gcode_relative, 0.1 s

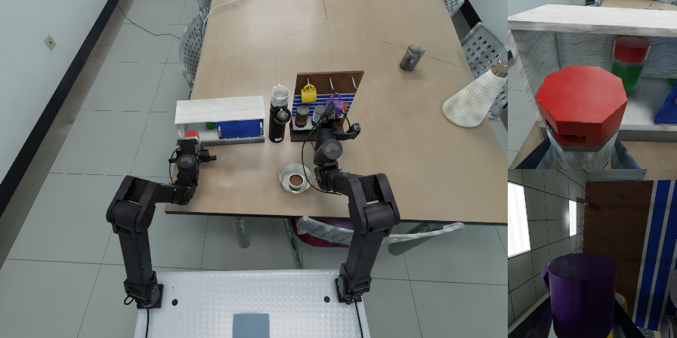R 526 -280 248, 94 -21 26, 26 -2 -97, 46. L 515 195 77, 98 3 -21, 3 -100 0, 44. Camera -88 -31 921, 50 0 -87, -3 -100 -2

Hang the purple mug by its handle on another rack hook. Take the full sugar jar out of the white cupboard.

T1 G91 G1 X0.7 Y1.1 Z-0.6 A0.0 B0.0 C0.0 S33.4
T2 G91 G1 X0.0 Y0.0 Z0.0 A0.0 B0.0 C0.0 S32.1
